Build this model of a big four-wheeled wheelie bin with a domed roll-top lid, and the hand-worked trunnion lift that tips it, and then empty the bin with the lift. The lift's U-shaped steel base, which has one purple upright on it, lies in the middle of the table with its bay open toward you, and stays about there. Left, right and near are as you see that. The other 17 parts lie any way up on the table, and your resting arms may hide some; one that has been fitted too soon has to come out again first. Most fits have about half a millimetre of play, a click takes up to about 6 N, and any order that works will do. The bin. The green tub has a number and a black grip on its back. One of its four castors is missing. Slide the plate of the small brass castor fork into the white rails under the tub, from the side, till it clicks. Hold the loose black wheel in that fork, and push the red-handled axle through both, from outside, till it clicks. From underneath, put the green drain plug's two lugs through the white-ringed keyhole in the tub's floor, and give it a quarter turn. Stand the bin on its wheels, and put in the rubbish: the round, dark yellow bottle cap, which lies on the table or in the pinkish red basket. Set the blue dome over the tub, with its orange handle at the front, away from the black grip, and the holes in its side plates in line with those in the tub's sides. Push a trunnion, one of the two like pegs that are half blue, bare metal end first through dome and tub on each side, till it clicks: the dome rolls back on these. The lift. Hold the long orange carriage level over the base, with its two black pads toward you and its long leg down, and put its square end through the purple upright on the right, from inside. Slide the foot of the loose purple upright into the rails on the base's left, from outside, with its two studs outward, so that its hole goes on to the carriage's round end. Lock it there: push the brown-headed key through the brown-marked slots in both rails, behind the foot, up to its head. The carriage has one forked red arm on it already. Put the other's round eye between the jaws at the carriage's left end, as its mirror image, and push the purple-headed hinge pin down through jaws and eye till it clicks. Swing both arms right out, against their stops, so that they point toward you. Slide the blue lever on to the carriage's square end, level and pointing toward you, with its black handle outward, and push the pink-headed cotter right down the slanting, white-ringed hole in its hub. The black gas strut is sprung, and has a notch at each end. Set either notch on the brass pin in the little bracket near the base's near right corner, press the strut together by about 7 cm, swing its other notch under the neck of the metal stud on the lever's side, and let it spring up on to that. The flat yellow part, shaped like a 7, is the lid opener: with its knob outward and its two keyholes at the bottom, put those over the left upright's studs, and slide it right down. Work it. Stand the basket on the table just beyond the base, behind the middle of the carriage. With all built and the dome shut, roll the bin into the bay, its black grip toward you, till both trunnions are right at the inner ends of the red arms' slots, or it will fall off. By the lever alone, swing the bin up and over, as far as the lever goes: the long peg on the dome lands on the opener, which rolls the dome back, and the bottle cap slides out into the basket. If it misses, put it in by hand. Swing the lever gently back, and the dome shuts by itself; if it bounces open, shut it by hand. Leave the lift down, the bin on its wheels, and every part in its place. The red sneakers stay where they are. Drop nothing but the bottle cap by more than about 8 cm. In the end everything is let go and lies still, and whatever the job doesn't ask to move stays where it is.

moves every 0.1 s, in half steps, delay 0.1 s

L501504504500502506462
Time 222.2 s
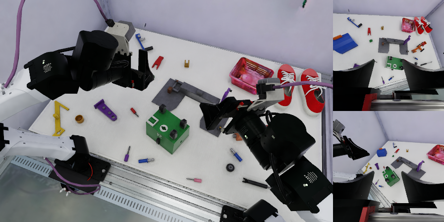C559 R534621330464507593587537531088 L483625361553545572584479451088

L505508509501506513462
L510516515501512521472
L510518522503516531500
L511516530503522537500
L515512533505528541500
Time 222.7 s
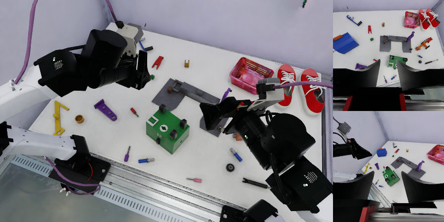C559 R534621330464507593587537531088 L485630363550553569584489447051

L514514537504534544500
L512520538502538544500
L510524539500542545500
L509524541499544543500
L508528544496548540500
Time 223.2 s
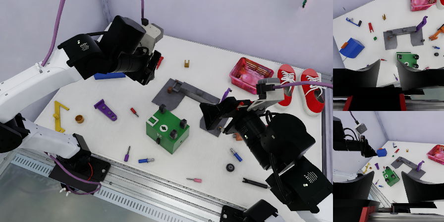C559 R534621330464507593587537531088 L487637372544568559574509434051

L509528546495550538500
L506532549494552534500
L507534551491556533500
L504538554490558530500
L502540557488560526500
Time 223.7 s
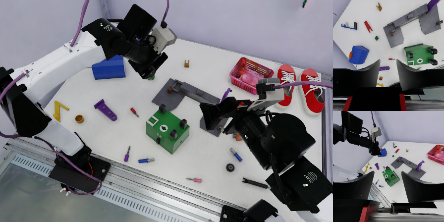C559 R534621330464507593587537531088 L488647383540581543553518417051

L500544558486562520500
L498546556484562515500
L502528538489550506500
L498530535490550502500
L498532535489550498500
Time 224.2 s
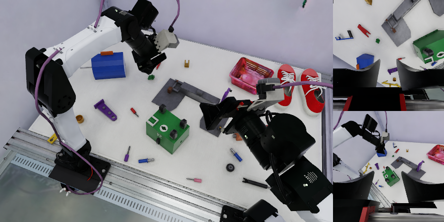C559 R534621330464507593587537531088 L486658395539589523528513405051

L499524537490546495500
L494538545487544494500
L490544542486546490500
L495536536489544487500
L490540542488544481500
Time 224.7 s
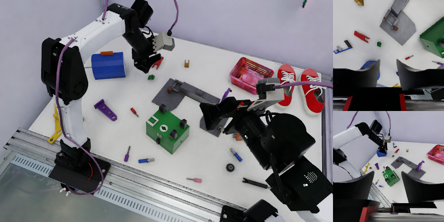C559 R534621330464507593587537531088 L484668405543590507507505400051

L489542538489546476500
L493536537490544474500
L487540539491542471500
L488540535492540469500
L493526522493534471500
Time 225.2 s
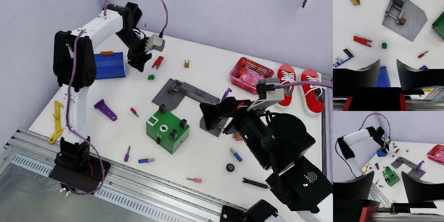C559 R534621330464507593587537531088 L479679416552585494488500401051

L494522517495528470500
L496514512495526470500
L500508511498522471500
L503510507496518474500
L508512499496514478500
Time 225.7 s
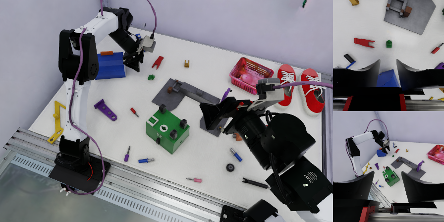C559 R534621330464507593587537531088 L476686421559579487477502403051

L515508494497512480500
L517502494495510482500
L517500494496506484500
L519502493495504487500
L521504492496504489500
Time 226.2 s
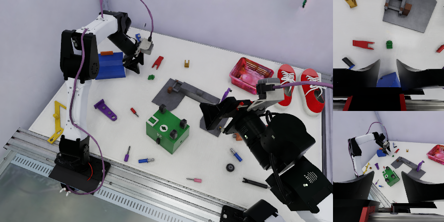C559 R534621330464507593587537531088 L476689422563576484473503404051

L519504488494504489500
L518506487494502489500
L518508485492502490500
L515506484492502490500
L515502484491502493500
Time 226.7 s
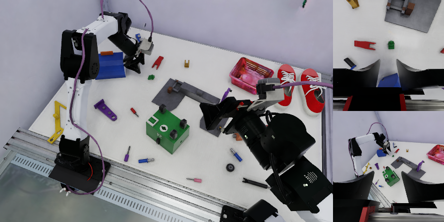C559 R534621330464507593587537531088 L477690423564576486473505404051

L514500482491502493500
L514500480489502493500
L514500480489502493500
L514500480489502493500
L514500480489502493500
L514500480489502493500
L512500481491502493500
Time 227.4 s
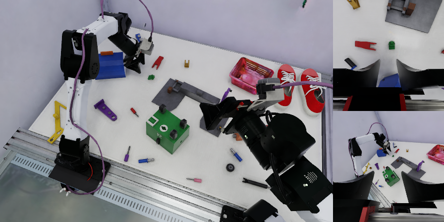C559 R534621330464507593587537531088 L478690423565575485472505404051

L509498484492502495500
L504496488494500496500
L501498491
L500498494
L500498494
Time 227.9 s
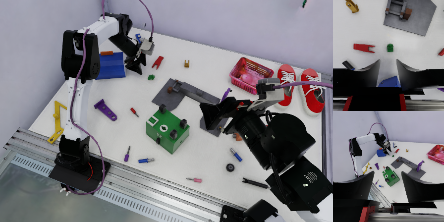C559 R534621330464507593587537531088 L479690422566573483472503404051

L498500494
L498500494
L498500494
L498500494
L498498494
L498500494
L499500496
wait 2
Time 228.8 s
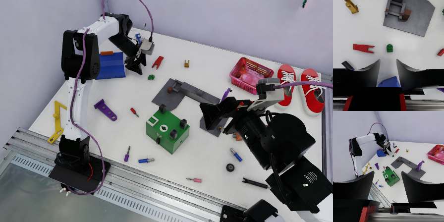C559 R534621330464507593587537531088 L479690421567573483472503404051

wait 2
L502502495499498503500
L503504492499496503500
L510510488498494505500
L517510489500492506500
L523506498507492506500
L526504505510494505500
L516492515514496503500
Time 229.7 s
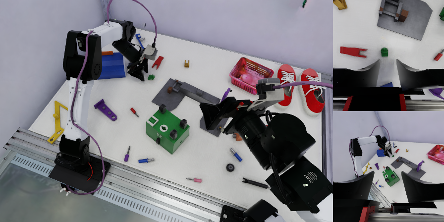C559 R534621330464507593587537531088 L482697415565573478474494404051

L513486523516496503500
L510488522516496503500
L507488519514496503500
L509492514514498503500
L510490515514498503500
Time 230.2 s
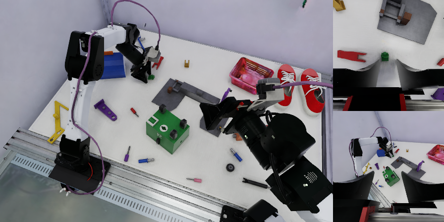C559 R534621330464507593587537531088 L485699416566573479475495403051

L508490516514498503500
L508492514512498504500
L509496512512498504500
L507496512510498505500
L506498511510498505500
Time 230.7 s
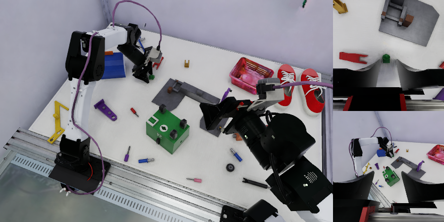C559 R534621330464507593587537531088 L486699416566572481476497403051

L504498509510500505500
L501498508508500505500
L499498509508500505500
L499498509509500507500
L499498509508498505500
L499498509508498505500
L499498509508500505500
L499498509509500507500
L499498509509500507460
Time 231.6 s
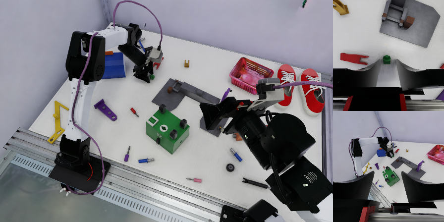C559 R534621330464507593587537531088 L487699417567572481476497403051

L499498509509500507460
L497498508508500505461
L495496508508498505478
L495498508507498506478
L495498508507498506478
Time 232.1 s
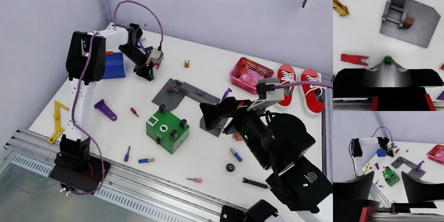C559 R534621330464507593587537531088 L487699417567572482475498403023

L495496508508498505490
L495496508508500505490
L495498508508500505490
L495496508507500506490
L495496508507500506490
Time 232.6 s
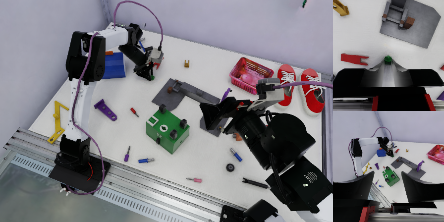C559 R534621330464507593587537531088 L487699417567572482476498403023

L495498508507500506490
L495496508507500506490
L495498508507500506490
L495498508507500506490
L495496508507500506490
L495496508507500506490
L495498508507500506490
L495498508507500506490
L495496508507500506490
L495496508507500506490
L495496508507500506490
L495496508507500506490
L495496508507500506490
L495498508507500506490
L495498508507500506490
L495496508506500504490
L495496508506498504490
L495498508506498504490
L495496508506498504490
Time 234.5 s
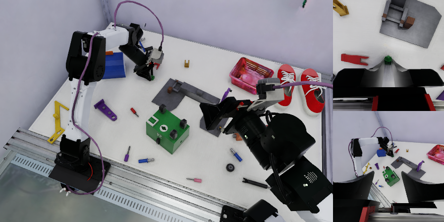C559 R534621330464507593587537531088 L487699416566573482475498403023

L495498508505498502490
L495498508
L495498508
L494478507
L494460507
L494446485496492506490
L497430463489486511490
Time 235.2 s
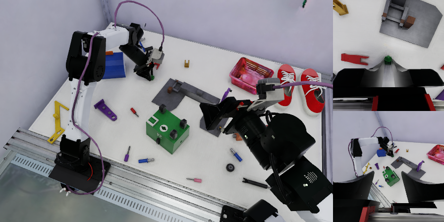C559 R534621330464507593587537531088 L487699416564575482476498403023

L500420438480478514490
L503418418475474514490
L499436423476476511490
L494450421471472513490
L489458421470470516490
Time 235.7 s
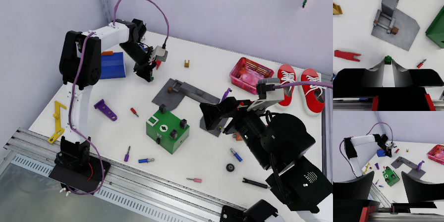C559 R534621330464507593587537531088 L487688405558579482488486402023

L490464429473474514490
L491458420473472514490
L490452418476470516490
L490458429477472513490
L488458423476470516490
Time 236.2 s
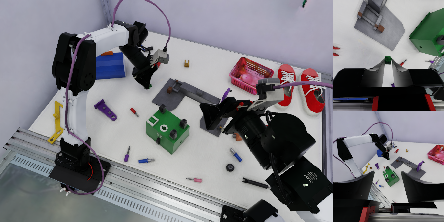C559 R534621330464507593587537531088 L485684391552583478505471404023

L485462420475468518490
L484472431478472515490
L482478441477470517490
L480486454477466519490
L475500458472460523490
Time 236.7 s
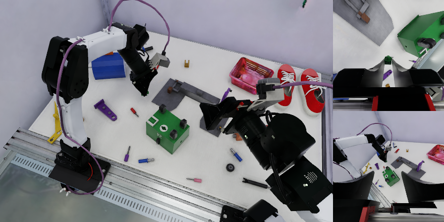C559 R534621330464507593587537531088 L482681381546585477524462411023

L473504457469458527490
L474502459472458528490
L474500461472456528490
L472502461473456530490
L474500461475456529490
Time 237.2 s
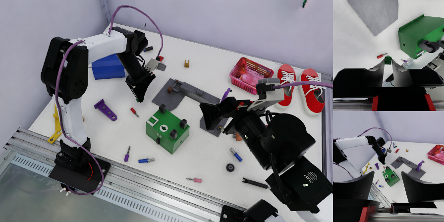C559 R534621330464507593587537531088 L477685375537589473551456426023

L473500463475456531490
L473500463476456533490
L473498463478456532490
L475500462478456532490
L474500461479456534490
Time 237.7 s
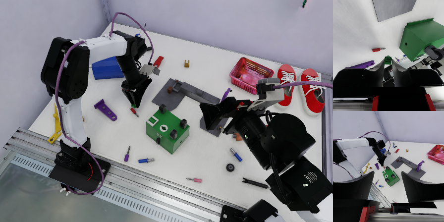C559 R534621330464507593587537531088 L472687369526591469575460447023

L475498462479454534490
L474496465479454536490
L474496465479454536490
L474496465482454537490
L473498463482454537490
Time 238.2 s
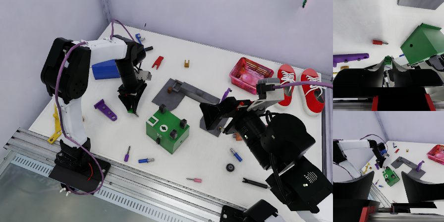C559 R534621330464507593587537531088 L469689365517592466591472469023

L471500464483454539490
L472498466483454539490
L472496466485456540490
L472496466486456542490
L472496466487458539490
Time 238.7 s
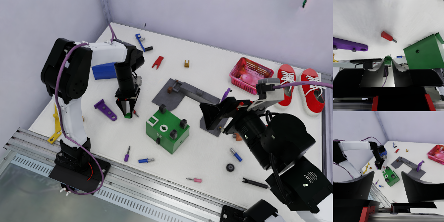C559 R534621330464507593587537531088 L465691360506592462599491494023

L473496469487460539490
L474498471489464534490
L476498475491468531490
L480508476490474525490
L484512480493480520490
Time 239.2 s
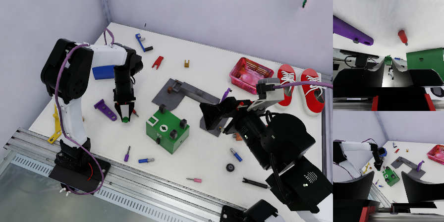C559 R534621330464507593587537531088 L461692356496591459598511515023

L487514483492486514490
L489514489493490511490
L493516494494492507490
L494518496493494505490
L493522494493496505490
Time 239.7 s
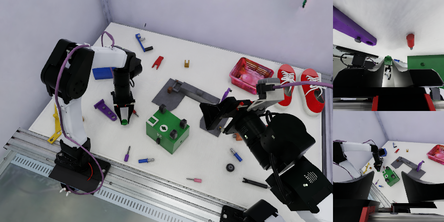C559 R534621330464507593587537531088 L460694355494591458597515520023

L493518492493498505490
L495516491493498505490
L493514494493496505490
L493512494493496505490
L493510492493496505490
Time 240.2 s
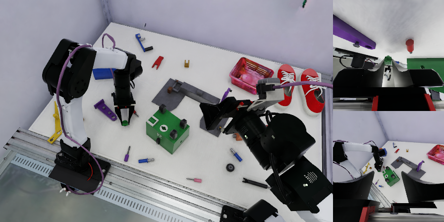C559 R534621330464507593587537531088 L460696356494591458597515520023

L494508489493498505490
L492506490493498505490
L493504492493498503490
L493504492493498503490
L493504492491498504490
L494504489491498504490
L494502489491498504490
L494502489493498503490
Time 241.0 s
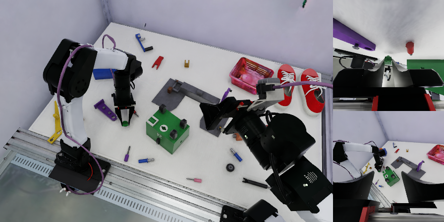C559 R534621330464507593587537531088 L460697356494591459597515520023

L495502491493498503490
L495502491493498503490
L495502491493498503490
L493502492493498503490
L493502492493498503490
L495502491493498503490
L495500491493498503490
L495500491493498503490
L495500491493498503490
L495500491493498503490
L495500491493498503490
L495500491493498503490
L495498493494498502490
L497496493
L498496494
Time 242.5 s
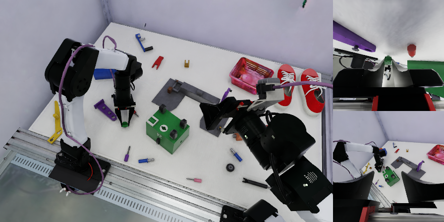C559 R534621330464507593587537531088 L460698355493590457596517520023

L498496494
L498498494
L498502494
L498504494
L498506494
L499506496
L499506498
L499506498
L500508500
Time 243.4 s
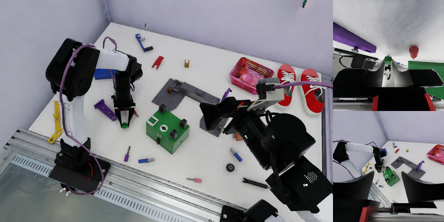C559 R534621330464507593587537531088 L460699354492589455596518520023

L500508500
L501508502
L501508502
L501506504
L501506504
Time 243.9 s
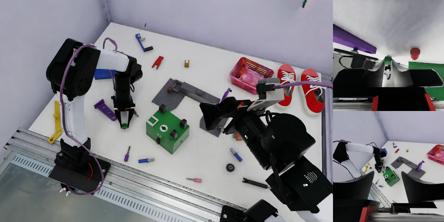C559 R534621330464507593587537531088 L459699354492589455596518520023

L501504504
L501504504
L503504503
L501504504
L501502504
L501502504
L501502502
L501502502
L501502504
L501502504
L501502504
L503502503
L503502503
L501502504
L501502504
L501504504
L501504502
L501502502
L501504502
L501504504
L501504502
L501502502
L501502502502500499514
L501504502502500499514
L501504502502500499513
L503502503
L503502501
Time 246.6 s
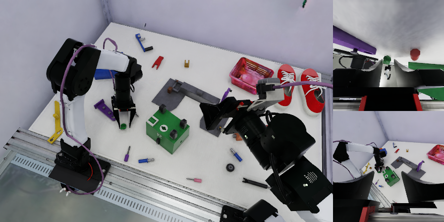C559 R534621330464507593587537531088 L459700354492589455596518520036

hold
hold
hold
hold
hold
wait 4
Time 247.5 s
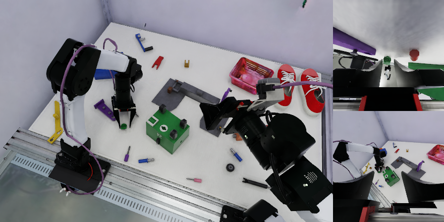C559 R534621330464507593587537531088 L460700354493589456596518520036

L501484508
L502468516
L503442525503502503515
L503418535507504506515
L491422523516508515511
L481432505524514525500
L471444492533518530500
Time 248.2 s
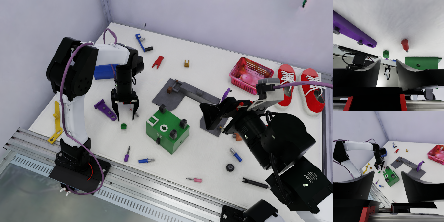C559 R534621330464507593587537531088 L460692359489591460596521520050

L470448490540520532500
L466454494542518531500
L461458498544514532500
L461458504547514529500
L464456507549514528500
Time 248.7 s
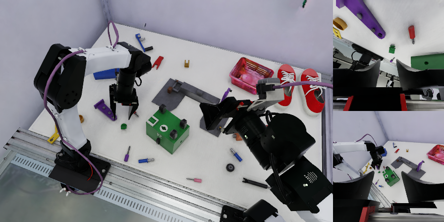C559 R534621330464507593587537531088 L458686357473594482594530514050

L466454511552514525500
L466452517553512522500
L467452519556510519500
L465450522558510518500
L471448524560510516500
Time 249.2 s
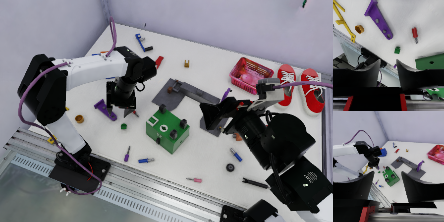C559 R534621330464507593587537531088 L455679357462592511592536515050

L471446526561510513500
L480450525561508509500
L484454521560508507500
L505484502555506503500
L522510485549506499500
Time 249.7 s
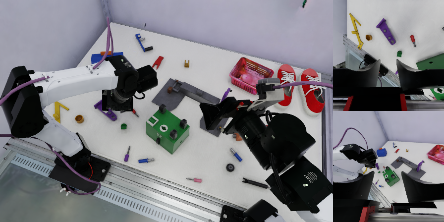C559 R534621330464507593587537531088 L453673357462581543592533519050

L534530472541504495500
L541538467541504489500
L544538470540502483500
L536534478536502482500
L532528483535500480500
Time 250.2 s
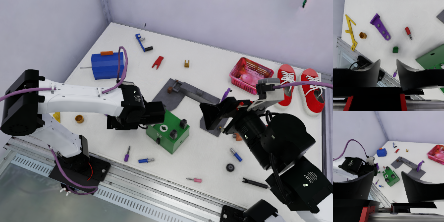C559 R534621330464507593587537531088 L459681347467574559594529516050

L528522489533502479500
L524518491530502482500
L519518499526504484500
L516516509522502485500
L512516515521504488500
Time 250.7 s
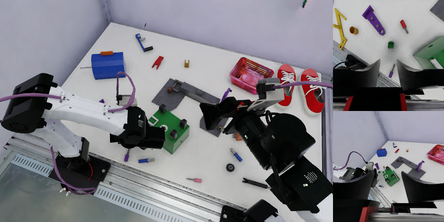C559 R534621330464507593587537531088 L461687342473570567596520518050

L513508517517504489500
L514504520514504492500
L512500525513504495500
L508502527511504496500
L504502528510504498500
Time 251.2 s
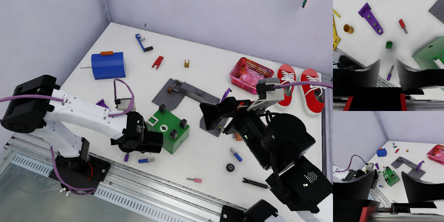C559 R534621330464507593587537531088 L461690343476569569597515518050

L504500526511506500500
L507494523511506500500
L508490521511508500500
L507488519509506501500
L505488518510506503500
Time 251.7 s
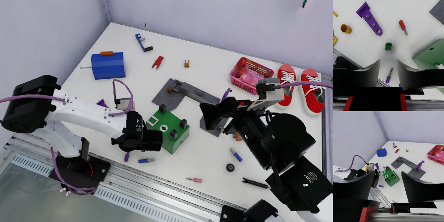C559 R534621330464507593587537531088 L462691344477569569597514519050

L503488518510506503500
L504488516510506503500
L504488516510506503500
L504488516510506503500
L504488516509506501500
L504488516510506503500
L504490516509506501500
L503490514507506502500
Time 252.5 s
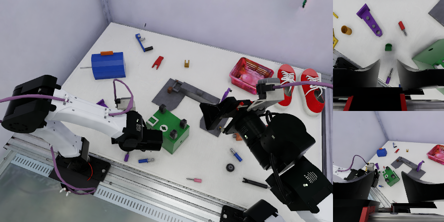C559 R534621330464507593587537531088 L462691345477568570597514519050

L502492512507504502500
L502492512507504502500
L502492512506504500500
L502492510506504500500
L502492510506504500500
L502492510506504500500
L502492510506504500500
L502492510506504500500
L502492510506504500500
L502490510506504500500
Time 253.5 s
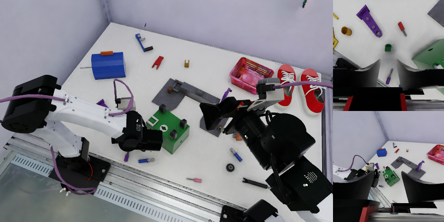C559 R534621330464507593587537531088 L462691345477567570597514518050

L504492509
L503492507
L502494506
L501494504
L501496504
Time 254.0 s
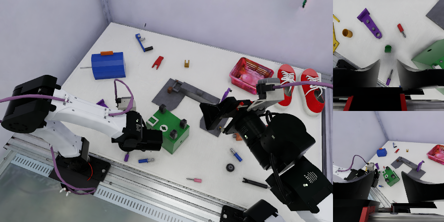C559 R534621330464507593587537531088 L462690346478566572597515517050

L501496504503500492500
L499494503506500487500
L495496504509500477500
L496496506512500470500
L498506518510500475500
L504514526508500482500
